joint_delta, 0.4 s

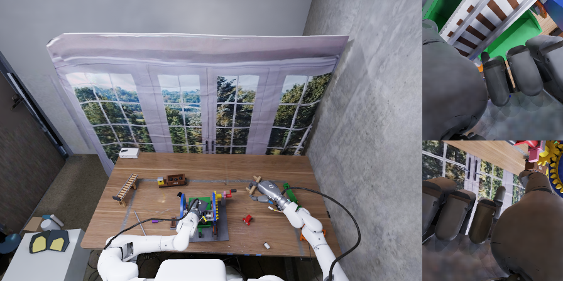R joints -69 -65 3 -98 -16 34 -2, 527 -257 234, 33 48 -81, -92 -4 -39, 27, tips -72 -143 226, -70 -179 228, -35 -148 128, -15 -150 123, 1 -156 117. L joints 13 40 87 -128 68 67 -51, 458 11 92, 1 9 -100, 100 5 1, 74, tips -67 128 221, -68 216 221, -27 155 120, -5 155 118, 13 161 109. Camera -129 -55 1312, 70 1 -71, 1 -100 -1

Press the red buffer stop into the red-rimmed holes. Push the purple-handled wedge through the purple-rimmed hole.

R507480492499457511506515t497506501i497494501m500500500 L467499502473534513427502t500500500i500500500m500500500l500500500
